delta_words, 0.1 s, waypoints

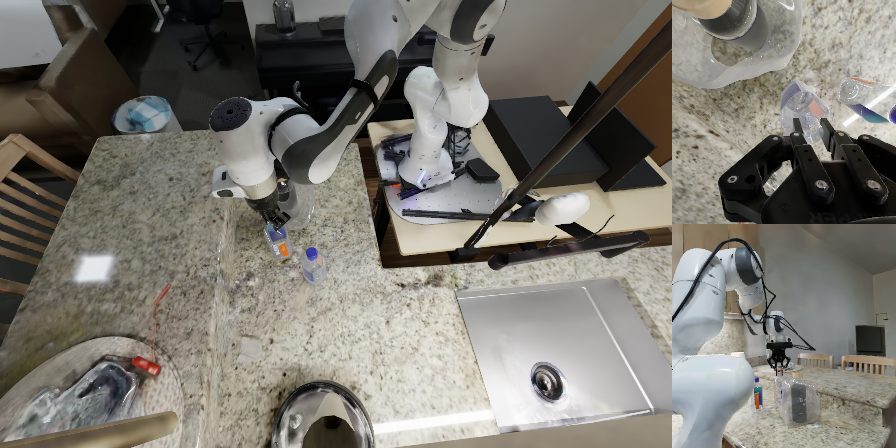R -161 624 361, 0 100 0, 80 0 -60, 27. Camera 823, 1 87 50, 100 -1 0

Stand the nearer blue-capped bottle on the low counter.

R down 1 away 1 tipaway 0 close 27
